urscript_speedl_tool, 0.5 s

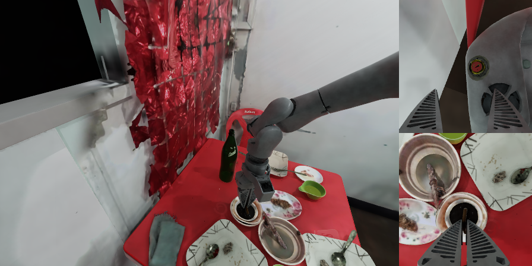R 179 574 380, 0 100 1, -99 0 -15, 8. L -249 951 43, -5 98 18, 100 6 -7, 119. Base. Camera 648, 0 54 84, 100 0 0

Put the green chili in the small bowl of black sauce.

speedl(in_tool([0.002, 0.001, 0.023, 0.00, 0.00, 0.00]), a=5) # right
rq_move(242) # right
speedl(in_tool([0.000, 0.000, 0.000, 0.00, 0.00, 0.00]), a=5) # left
rq_move(2) # left
set_base([0.000, 0.000, 0.000])
